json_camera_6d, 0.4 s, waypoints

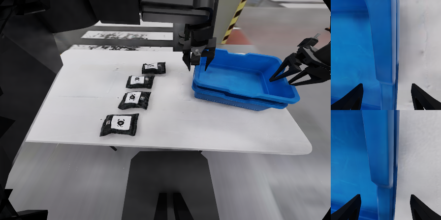R 424 -105 340, -21 43 88, 94 34 6, 60. L 132 -174 382, 22 54 81, -93 -13 34, 59. Base. Camera 331, 0 -50 -87
{"right": {"position": [0.424, -0.105, 0.340], "rotation": [0.272, -0.838, 0.474, 0.939, 0.339, 0.061], "gripper": 0.060}, "left": {"position": [0.132, -0.174, 0.382], "rotation": [-0.286, 0.832, -0.476, -0.933, -0.129, 0.335], "gripper": 0.059}, "base": [0.000, 0.000, 0.000]}

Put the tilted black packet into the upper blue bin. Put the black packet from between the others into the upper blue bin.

{"right": {"position": [0.425, -0.103, 0.341], "rotation": [0.272, -0.836, 0.477, 0.939, 0.339, 0.059], "gripper": 0.060}, "left": {"position": [0.131, -0.173, 0.380], "rotation": [-0.286, 0.826, -0.485, -0.934, -0.128, 0.332], "gripper": 0.060}, "base": [0.000, 0.000, 0.000]}
